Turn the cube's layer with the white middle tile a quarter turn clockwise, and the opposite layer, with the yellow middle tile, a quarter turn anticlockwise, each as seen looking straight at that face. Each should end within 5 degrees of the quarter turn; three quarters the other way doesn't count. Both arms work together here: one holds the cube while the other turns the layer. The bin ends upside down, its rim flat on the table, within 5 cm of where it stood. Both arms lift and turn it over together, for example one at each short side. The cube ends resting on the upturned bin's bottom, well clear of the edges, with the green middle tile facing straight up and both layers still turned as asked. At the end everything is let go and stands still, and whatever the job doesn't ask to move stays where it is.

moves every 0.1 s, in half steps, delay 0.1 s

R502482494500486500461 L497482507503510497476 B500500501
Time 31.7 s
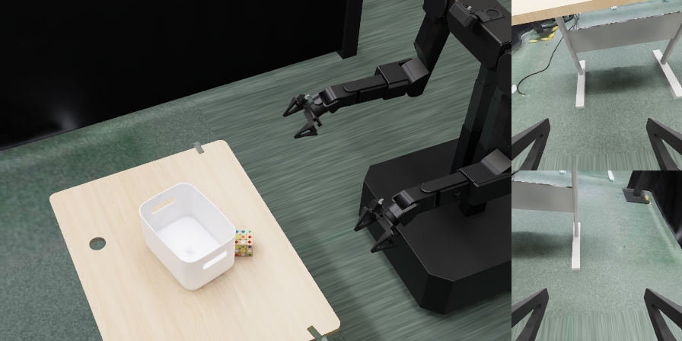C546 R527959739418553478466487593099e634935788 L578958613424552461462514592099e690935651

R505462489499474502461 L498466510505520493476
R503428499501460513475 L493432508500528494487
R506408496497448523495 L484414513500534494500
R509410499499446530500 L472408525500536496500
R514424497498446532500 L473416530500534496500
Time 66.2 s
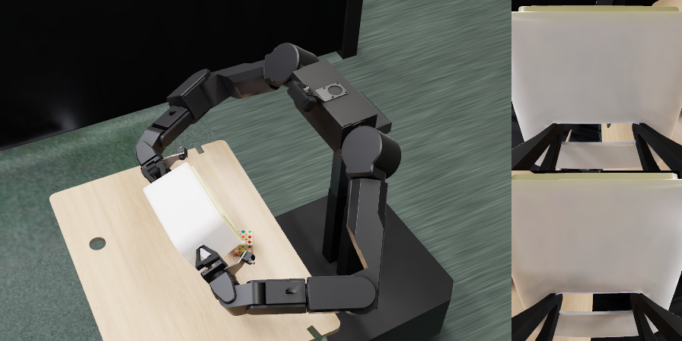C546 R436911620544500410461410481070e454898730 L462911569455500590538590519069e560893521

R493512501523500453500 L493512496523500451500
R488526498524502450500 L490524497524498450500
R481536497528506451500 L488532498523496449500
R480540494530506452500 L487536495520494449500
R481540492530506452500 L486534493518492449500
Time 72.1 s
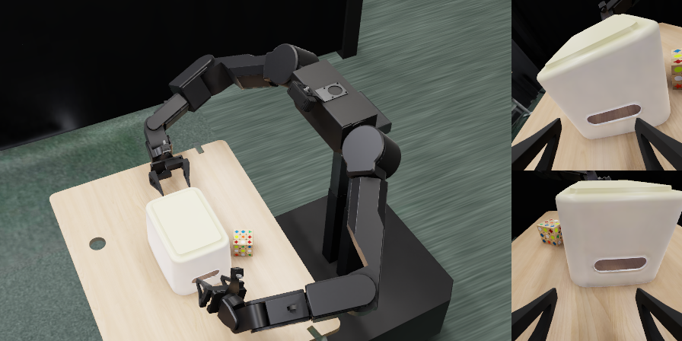C546 R440931642534522409406501465081e459892742 L466925557447515584578547540075e561888519

R640458531503500504500 L532434528473508563500
R645466520505502503500 L532436528474508561500
R651474485504504500500 L532442528474508561500
R649484459504508500500 L535442528474508561500
R636496427502506496500e524578485 L534446525473508560500
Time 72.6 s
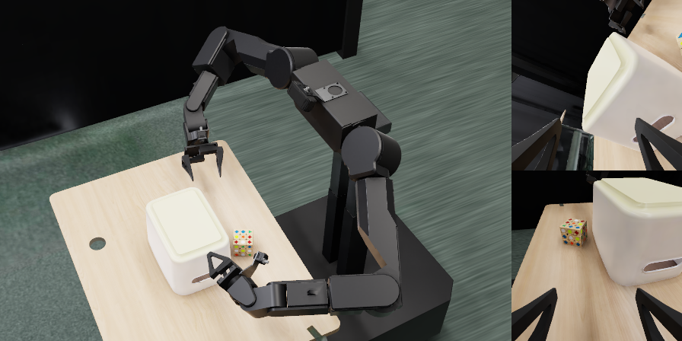C546 R463927647518532407402498480081e470883759 L471908561444507583537591518075e574887518

R625508408501506494500e521622459 L535448523471508559500
R597510384494510495500 L532452521473506560500
R585510386496508495500 L534456522473506560500e527522509
R570520392500512496500 L533460519472506558500
R567520395501512494500 L531458519471506559500
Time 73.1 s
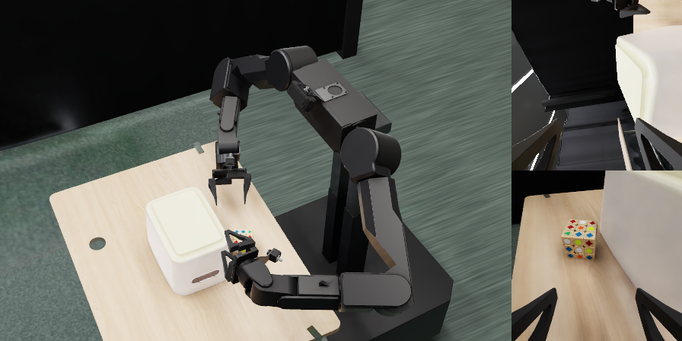C546 R480935626503541409400497495081e474906748 L477894564447500585480597488075e580888518

R560508421497508492500 L527460517468506560500
R542504445497508494500 L526466516471506559500
R522508480 L522470514472504558500
R519502490 L518474514472504558500
R512502495 L517474511471504559500
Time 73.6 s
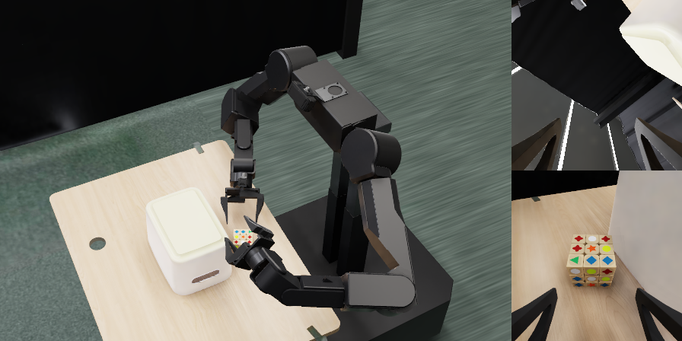C546 R487937613497542410400498502081e479923733 L485884567452500588432563463075e582891520

R512502495 L511478506471502559500
R512502495 L507484499475500557500
R512502495 L504486497476498553500
R510500494 L500492496485498537500
R505500496 L500494496492498523500
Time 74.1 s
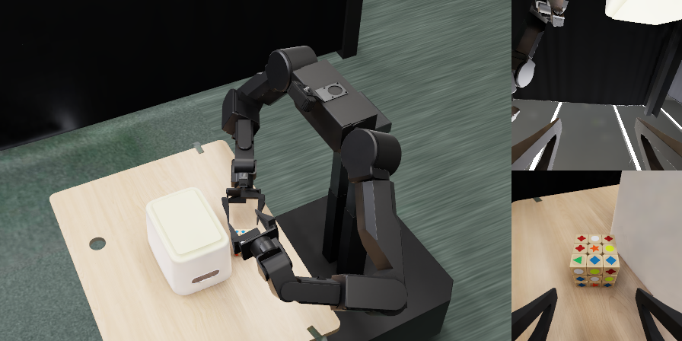C546 R488937612498542409400499502081e479924733 L488878570455501589411508455075e579898523

L497506496496498512500
L497504496
L496510498
L496510498
L498510499
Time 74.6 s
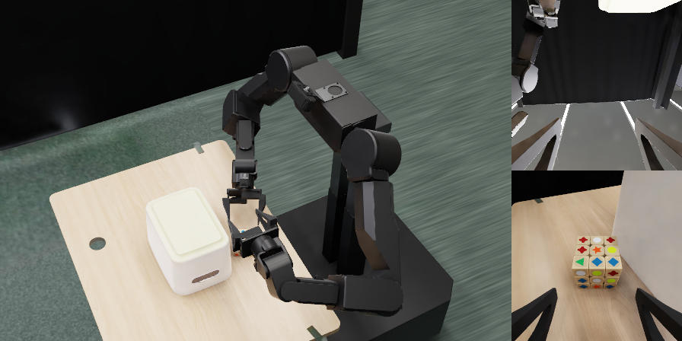C546 R489937612498542409400500502081e480924732 L488876569455501589411499455075e577900524

L498510499
L498508499
L499504497
hold
hold
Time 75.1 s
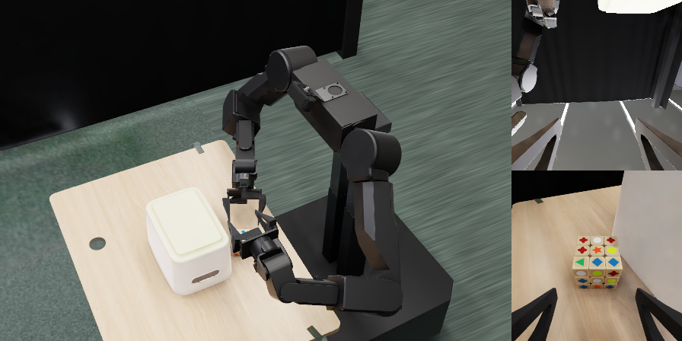C546 R489937612498542409400500502081e480925732 L488877569454500589411499454075e577901524

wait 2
R500506487
R499512472
R497516462503500499500
R494518465
R487510468
R487510473
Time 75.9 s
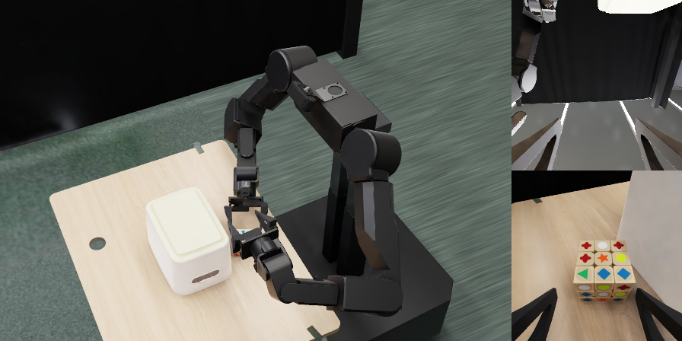C546 R490940606499543410400501502081e481928726 L488877569454500589411499454075e577901524

R490508481
R489506483
R489504483
R490506481
R491504484
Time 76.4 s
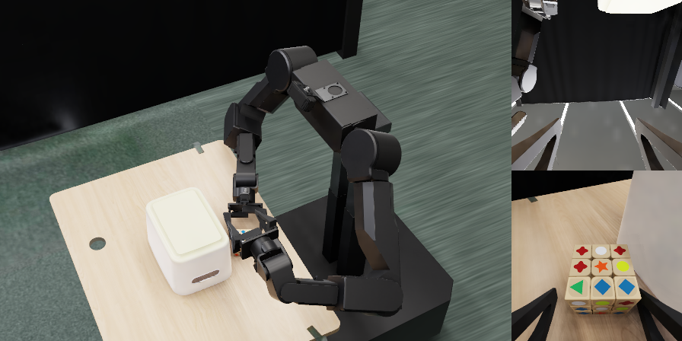C546 R490942602498543410400501503081e481930722 L488877569454500589411499454075e577901524

R491504484
R489502483
R489500487
R490498493
R490498497498500504461
